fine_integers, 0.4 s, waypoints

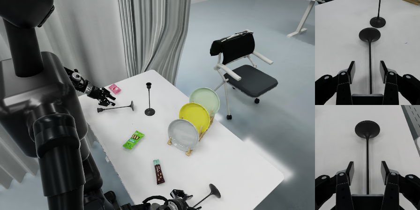R 332 -434 74, 76 -2 -65, -3 -100 0, 50. L 316 310 78, 69 -34 -64, -47 -88 -4, 51. Camera 41 -600 901, 41 61 -68, 83 -56 0
33247,-43399,7373,28424,-499,13152,5003,31561,31007,7797,26185,-6754,12332,5053

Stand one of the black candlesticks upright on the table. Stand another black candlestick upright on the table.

33225,-43441,7378,28425,-508,13150,4930,30667,30976,7436,26044,-6523,12112,4934
